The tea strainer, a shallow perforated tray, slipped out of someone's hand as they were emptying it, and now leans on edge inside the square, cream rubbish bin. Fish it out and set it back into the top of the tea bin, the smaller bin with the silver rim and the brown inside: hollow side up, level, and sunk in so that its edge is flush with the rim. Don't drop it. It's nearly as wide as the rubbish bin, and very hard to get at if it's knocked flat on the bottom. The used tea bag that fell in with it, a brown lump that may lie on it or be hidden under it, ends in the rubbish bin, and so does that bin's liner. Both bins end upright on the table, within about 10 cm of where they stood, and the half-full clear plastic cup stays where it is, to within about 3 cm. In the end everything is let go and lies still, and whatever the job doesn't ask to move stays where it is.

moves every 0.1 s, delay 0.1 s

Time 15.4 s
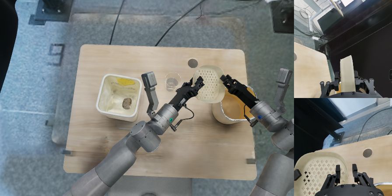C573 R572668316449531580577558526025e574656190 L547660312564513575545414477029e447655208

R496507500
R496506500
R496505500
R498504499500500500475
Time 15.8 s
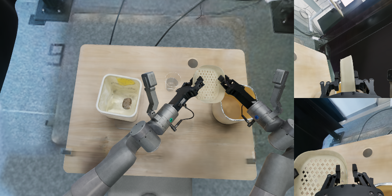C573 R571670316449531580577558527025e574656189 L547660312564513575545414477029e447655208

R499502499500500500475e504500497
R499502499499500500486
hold
hold
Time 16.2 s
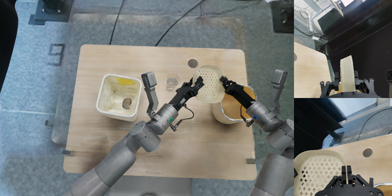C573 R570671316449531580577558526003e575656189 L547661312564513576545414477029e447655208

hold
hold
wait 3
L501500499500500500529
L501500499500500500529
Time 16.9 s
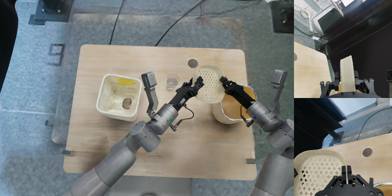C573 R570671316449532580577558526003e575656189 L547660312564513575545414477035e447655208

L500500500500500500521
R502498501 L499501500500500500505
R502499501
R502499501
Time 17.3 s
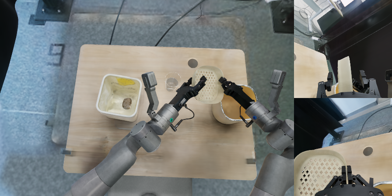C573 R570671316449532580577558526003e575656189 L547660312564513575545414477056e446655207

R501499501
R501499501 L489498495499500501515
L479494490500500501515
R515498495497500493498 L472492489500500500510
R529497490495501486498 L470492489
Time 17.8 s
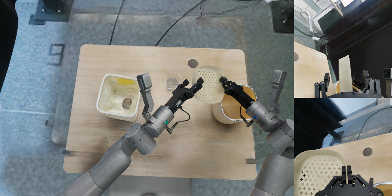C573 R572671316450534579578557525003e576656188 L541658309565513575545414476070e441655205

R523497493496501489498 L480495493
R522499492495500490498 L478495493
R528500490494500486498 L471493490
R523498494496501489498 L476496494
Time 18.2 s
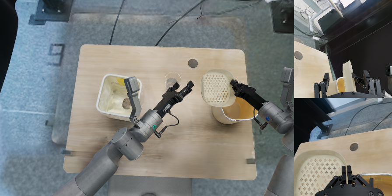C573 R583670312458548577588543521003e584654188 L531655305565513575545414476070e433654200

R519500493496501490498 L477496494
R525501491494500487498e525490495 L471493491
R523500492495500489498e525490495 L472494493
R521502492495500490498 L473494493
